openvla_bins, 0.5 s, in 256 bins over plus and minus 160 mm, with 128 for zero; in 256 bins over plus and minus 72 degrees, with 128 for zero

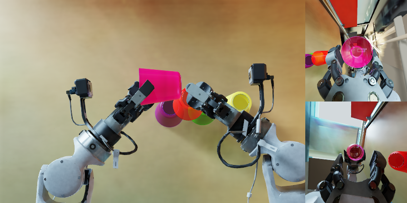R 78 -27 915, -79 -59 14, 15 4 99, 84. L -8 -29 915, 67 -74 6, 1 -6 -100, 81. Camera 1174, 0 -21 -98

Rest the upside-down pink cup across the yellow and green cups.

105 125 128 126 116 132 178 128 128 128 128 127 128 86
